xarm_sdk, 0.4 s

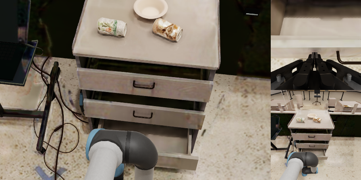R 556 129 -613, 56 -2 -83, -4 -100 0, 1. Camera -235 -2 1098, 58 4 -81, 8 -100 0
arm.set_servo_cartesian([555.5, 128.8, -613.4, -179.7, -34.4, -2.7])
arm.set_gripper_position(13)

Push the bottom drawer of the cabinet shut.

arm.set_servo_cartesian([651.9, 124.7, -612.2, -179.7, -37.7, -2.7])
arm.set_gripper_position(2)
